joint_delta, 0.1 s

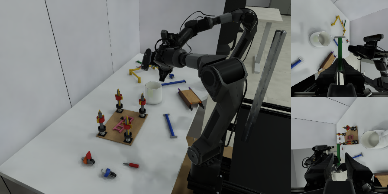R joints 17 76 -51 75 51 -13, 275 -66 245, 31 86 -40, -5 -41 -91, 32. L joints -35 78 -60 -52 42 -10, 240 6 228, 20 -79 -58, -2 -59 81, 11. Camera -31 842 643, 34 -77 -55, -91 -41 0

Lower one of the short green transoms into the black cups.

R507501500503501496499 L500500500500500500489
